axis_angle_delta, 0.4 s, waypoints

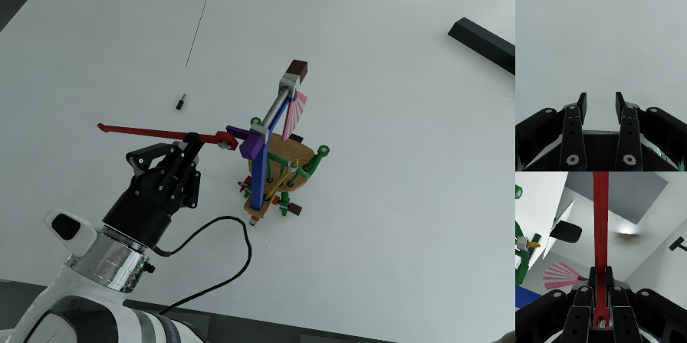R 358 135 391, 95 -32 1, 14 45 88, 11. L 409 630 310, 0 0 -100, 5 -100 0, 39. Camera 140 8 756, 45 5 -89, 14 -99 1

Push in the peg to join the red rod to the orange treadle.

right position: -0.6 -1.5 -2.0; rotation: -0.93 0.36 -0.02 21.8; gripper: 0.0
left position: 0.0 0.0 0.0; gripper: 3.8
